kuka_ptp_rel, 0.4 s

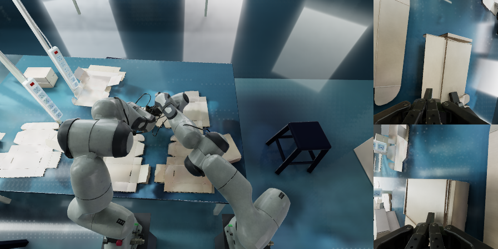R joints 47 75 -30 -51 96 127 -19, 697 273 66, 10 78 -62, 10 -62 -77, 0. L joints -18 19 14 -125 -153 179 49, 584 319 104, 62 2 -79, 78 13 62, 0. Camera -138 -7 1170, 56 0 -83, 1 -100 1

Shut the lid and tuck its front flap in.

R: PTP_REL {A1 0.04, A2 -0.02, A3 0.01, A4 -0.06, A5 0.01, A6 0.03, A7 -0.01}
L: PTP_REL {A1 -3.07, A2 0.19, A3 2.88, A4 -0.44, A5 0.83, A6 -0.82, A7 -1.71}
L: GRIP(0.2)
